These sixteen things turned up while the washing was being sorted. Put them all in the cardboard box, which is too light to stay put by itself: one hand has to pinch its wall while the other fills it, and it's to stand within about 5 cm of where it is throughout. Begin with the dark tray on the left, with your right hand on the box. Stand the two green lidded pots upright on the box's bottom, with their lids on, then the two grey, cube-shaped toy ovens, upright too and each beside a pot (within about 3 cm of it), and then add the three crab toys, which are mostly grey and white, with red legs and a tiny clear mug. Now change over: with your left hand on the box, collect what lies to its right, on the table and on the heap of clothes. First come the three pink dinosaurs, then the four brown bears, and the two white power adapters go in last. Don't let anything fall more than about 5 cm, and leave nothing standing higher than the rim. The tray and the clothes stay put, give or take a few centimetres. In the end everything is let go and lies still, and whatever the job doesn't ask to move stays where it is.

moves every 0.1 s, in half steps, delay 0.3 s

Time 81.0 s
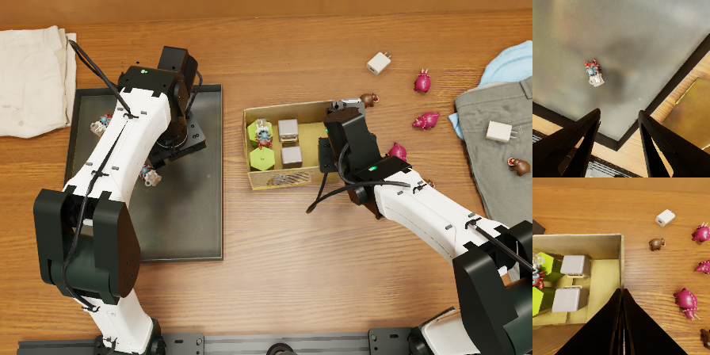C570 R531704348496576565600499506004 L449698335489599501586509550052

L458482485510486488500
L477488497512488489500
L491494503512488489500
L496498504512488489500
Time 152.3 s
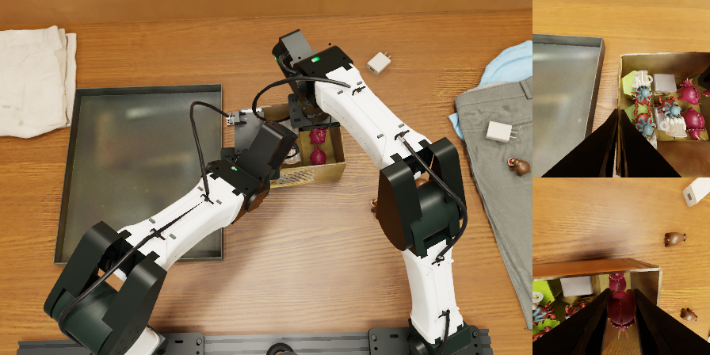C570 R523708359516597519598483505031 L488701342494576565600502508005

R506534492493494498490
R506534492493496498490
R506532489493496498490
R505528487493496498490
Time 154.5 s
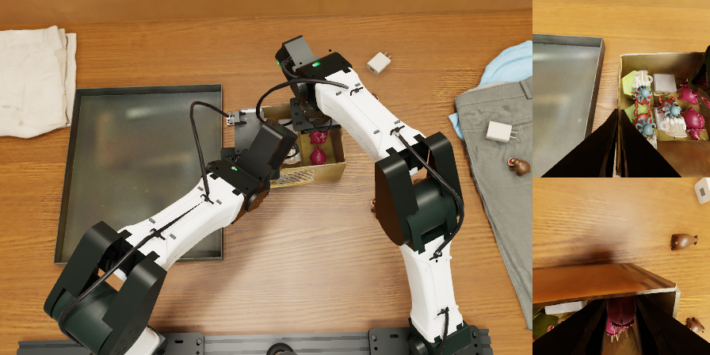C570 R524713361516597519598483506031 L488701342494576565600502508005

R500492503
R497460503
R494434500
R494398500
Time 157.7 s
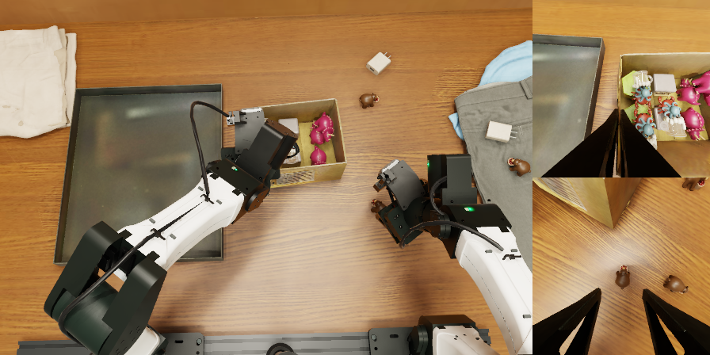C570 R554709312476591535581499559056 L488701342494575565600502508005

R486496502505494509500
R487492501505496509500
R487488501505496509500
R487488501505496509500
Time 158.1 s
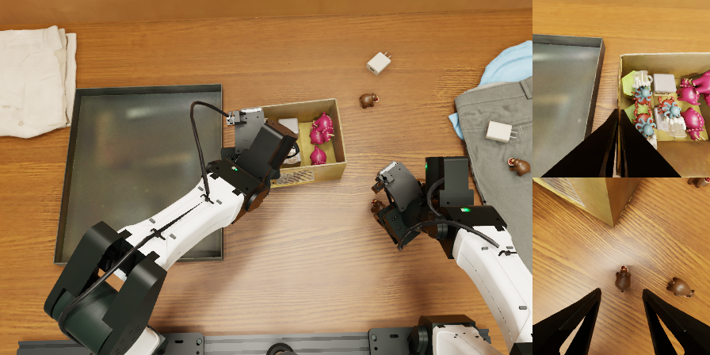C570 R554712312475591535580499560056 L488701342494575565600502508005

R487486504505496509500
R487486504505496509500
R487486504505496509500
R487484504507496507500
R487484504507498507500
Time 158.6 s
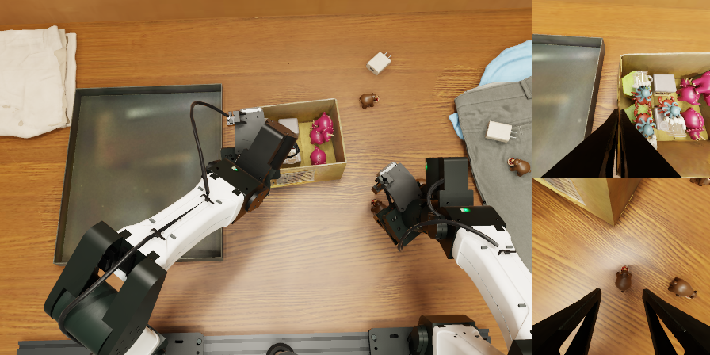C570 R554712312475591534580500560056 L488701342494575565600502508005

R487484504507498507500
R487484504507496507500
R487484504507496507500
R487484504507496507500
R487484504507498507500
R487484504507498507500
R489486502507498507500
R489486502505498506500
R490486501505498506500
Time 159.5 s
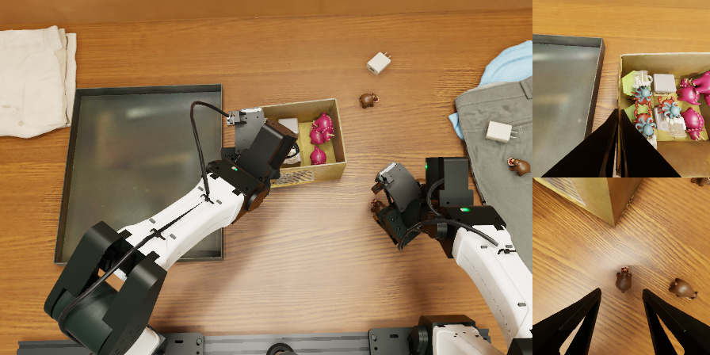C570 R554712313474590534580500560056 L488701342494575565600502508005

R490484501505498506500
R491484503505498506500
R491484503505498506500
R491486503505498506500
R491486503505498506500
R491486503505498506500
R491486503505498506500
R494506503496504498500
R498528504486512491500
R503548506481518485500
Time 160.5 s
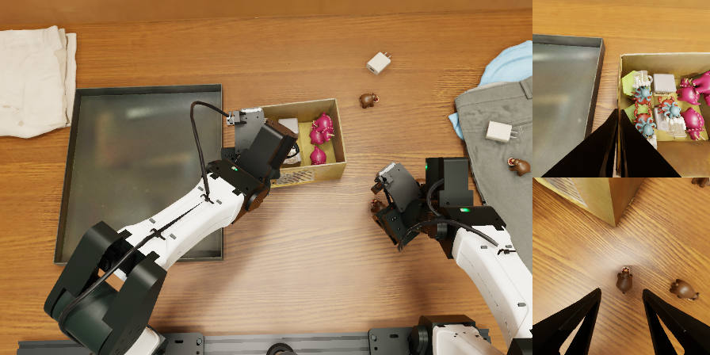C570 R553712312473590535580500561056 L488701342494575565600502508005

R507552507478520482500
R508540512486516485500
R505530517496512490500
R501520521503506494500
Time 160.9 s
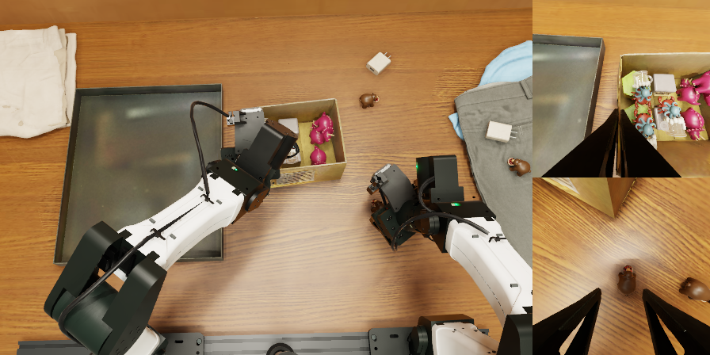C570 R553719311478594526583503556056 L488701342494575565600502508005

R500524511500504494500
R500530500497502494489
R499534493496502496489
R500532483490502495460
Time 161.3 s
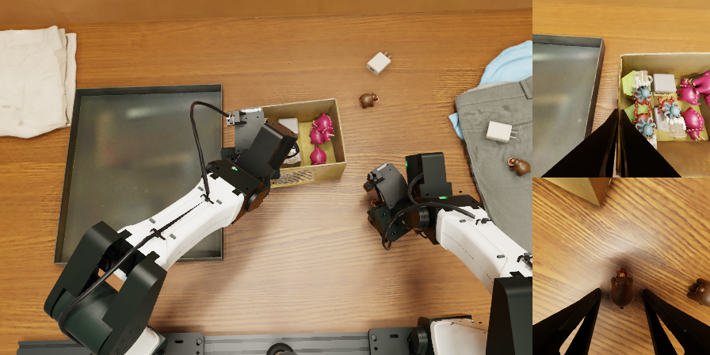C570 R554723315481594527585501553056 L488701342494575565600502508005

R504532475487502493460
R508532471486502491471
R508532471486502491471
R508532471486502491471
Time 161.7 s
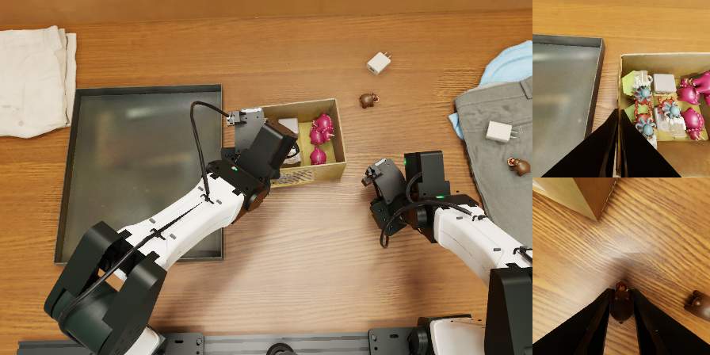C570 R553723318479593531585501553029 L488701342494575565600502508005

R508486465485504490490
R510440461485506490490
R506392472490506490490
R502354514510506493490
R490342537516510493490
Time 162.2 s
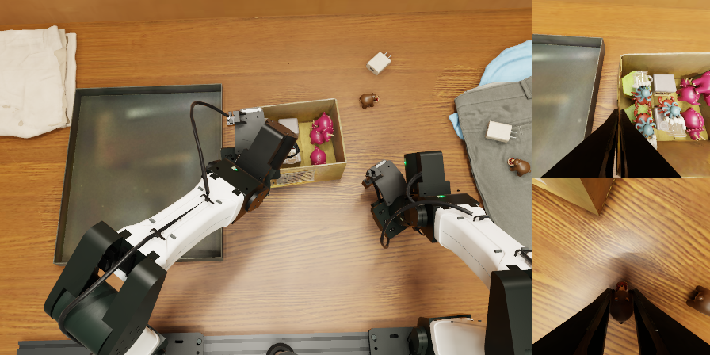C570 R554722310482596520585505552029 L488701342494575565600502508005

R485350534510514490490
R466392549505520487490
R456428564505526485490
R450458566498532483490
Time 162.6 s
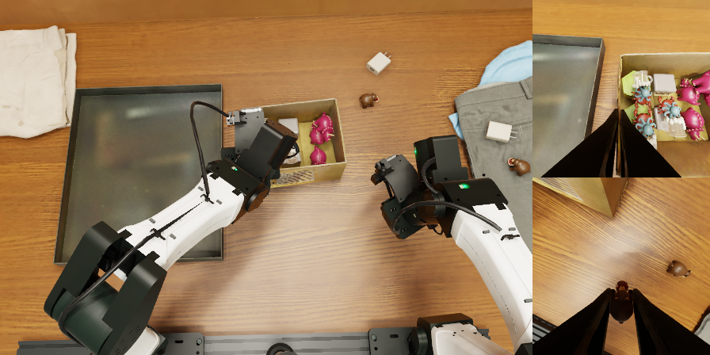C570 R554702310485597520586503550029 L488701342494575565600502508005

R472476543496528487490
R469480549500530489490
R460484554499530487490
R443488568498532486490
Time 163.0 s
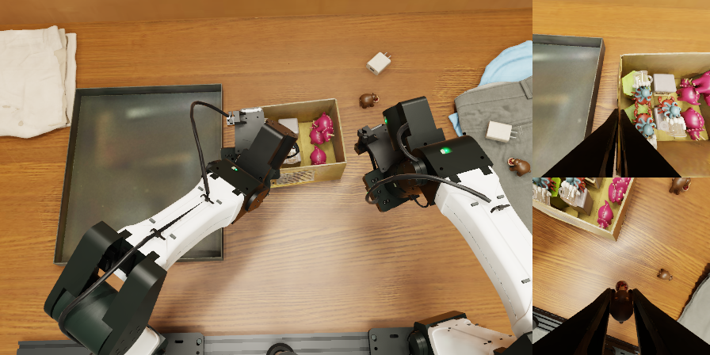C570 R545691319493598519591499542029 L488701342494575565600502508005

R460492551499526487490
R462490553500528489490
R456486558499530487490
R440488570499530487490
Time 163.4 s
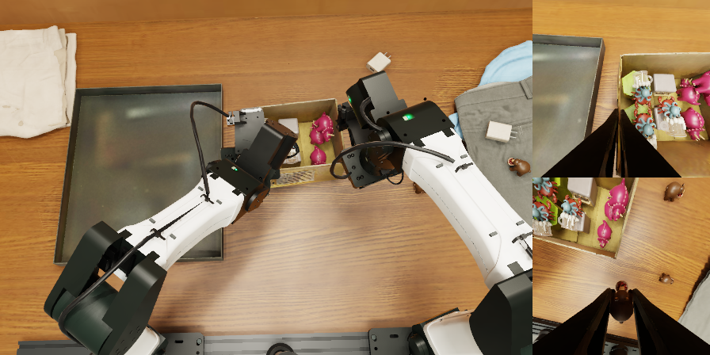C570 R537691328500599515595495532029 L488701342494575565600502508005

R456494552500524489490
R459506550500526489490
R457512554498528486490
R452520559495526486490
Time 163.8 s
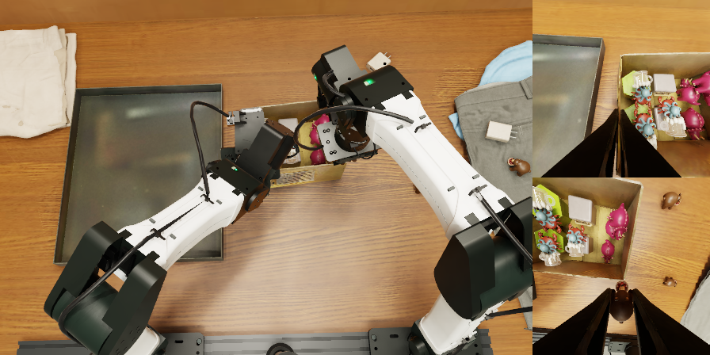C570 R529691336506599510598492521029 L488701342494575565600502508005

R474546533496520487490
R495562513500512489490
R509566497502506490490
R512550492499504490490
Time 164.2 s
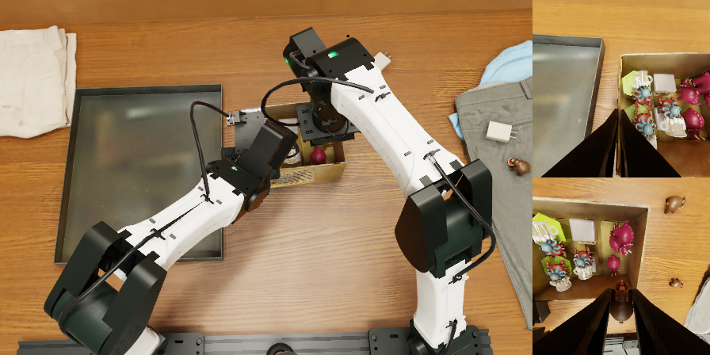C570 R524696343512599502599488510029 L488701342494575565600502508005

R512542489499502490490
R509538492502502493490
R509540489502502493490
R509530489502502493490
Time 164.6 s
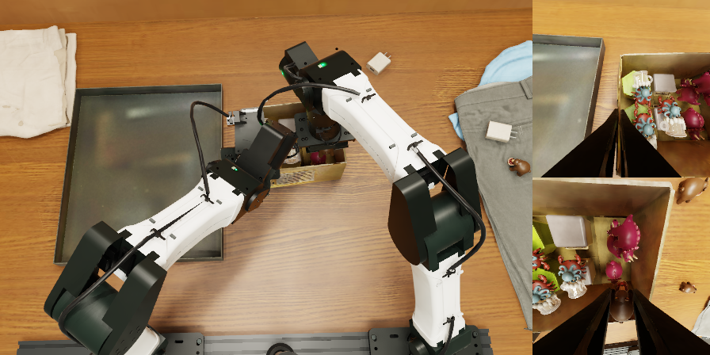C570 R524705343513599502599487508029 L488701342494575565600502508005

R506520492504502493490
R504514496504502493490
R504510496506500495490
R504510496506500495490
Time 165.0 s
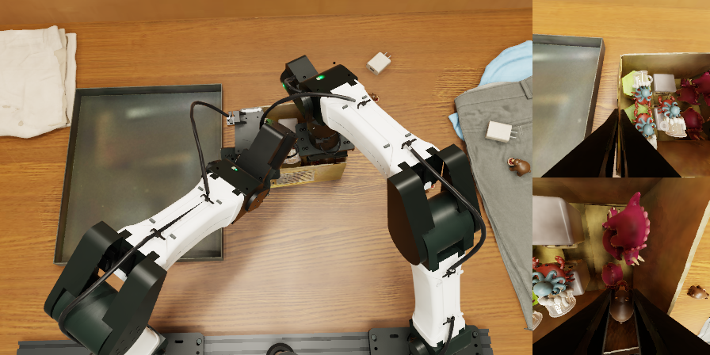C570 R526712341514599500599486508029 L488701342494575565600502508005

R504516496503500494490
R504520493502500493490
R504522493502500493490
R504520493500500492490
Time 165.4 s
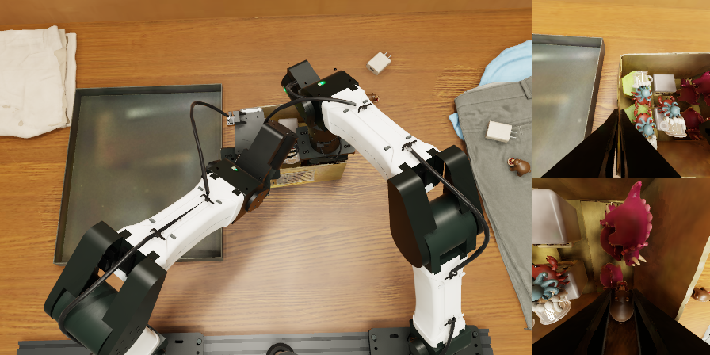C570 R526713341513599502599487507029 L488701342494575565600502508005

R504520493497500491490
R504520493497500491490
R504520493497500491490
R504520493497500491490
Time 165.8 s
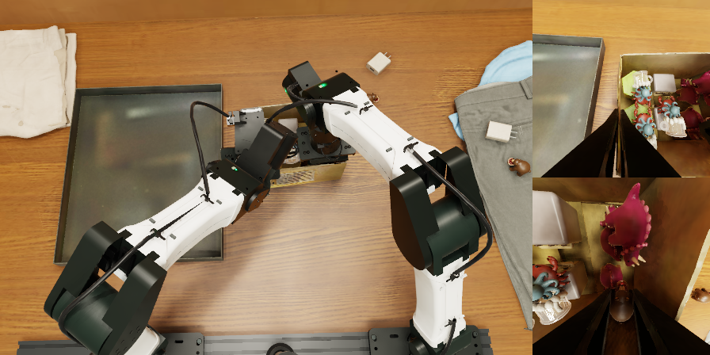C570 R526713341513599503599487507029 L488701342494575565600502508005

R504520493497500491490
R504520493497500491490
R504520493497500491490
R504520493497500491490
R503520492497500494490
R503520492497500494490
R503518492497500494490
R502514493496500496490
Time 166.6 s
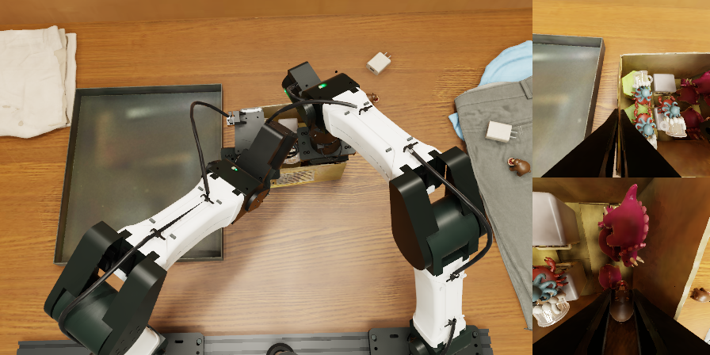C570 R526713341514599504599486506029 L488701342494575565600502508005

R500510494496500496490
R499506496496498496514
R500502497496500496509
R497502500497500494507
hold
R501470499
R499440499
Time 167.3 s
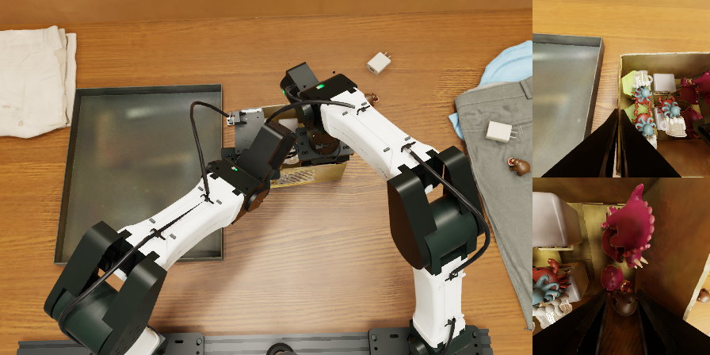C570 R526714341514599503599486506038 L488701342494576565600501508005

R497402511504498499500
R492376529511498503500
R497376549518510508500
R507388557520520509500
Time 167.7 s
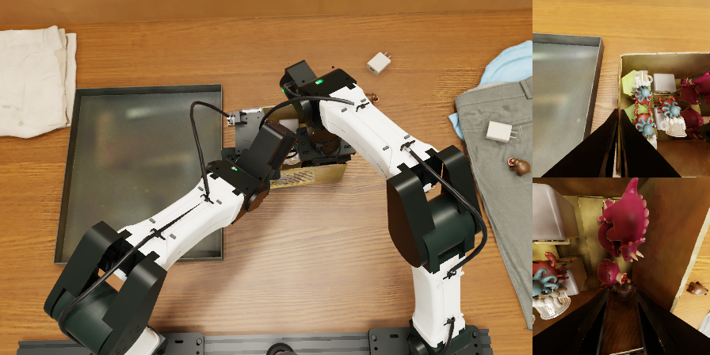C570 R527709339517598498598483507038 L488701342494576565600501507005

R521428554515534510500
R532464552512544510500
R536486543510550510500
R530488538510552513500
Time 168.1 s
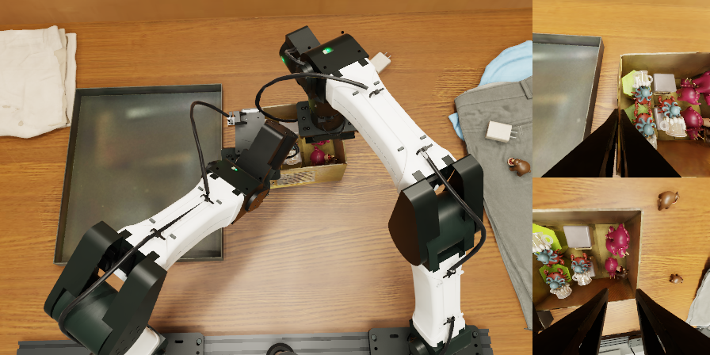C570 R526691346513599505599487499038 L488701342494576565600501507005

R526484539511554514500
R526482539512554513500
R526484542512556513500
R527484543514556512500
